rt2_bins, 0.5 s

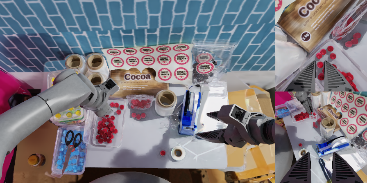R 488 -275 167, 25 44 -86, 87 -50 0, 71. L 597 94 23, 13 -8 -99, -74 -67 -4, 26. Base. Camera 314 -74 954, 36 4 -93, 0 -100 -4

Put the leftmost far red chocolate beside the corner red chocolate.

0 128 128 128 128 128 128 102 129 128 127 128 127 127 224 128 128 128
